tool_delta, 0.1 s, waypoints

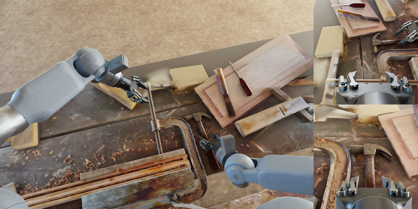R 230 930 330, -17 73 66, 97 -1 26, 55. L -41 746 441, 58 81 8, 13 0 -99, 65. Camera 965, 0 88 47, 100 0 0

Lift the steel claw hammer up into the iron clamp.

R495499516501500499499 L501499500500500500502
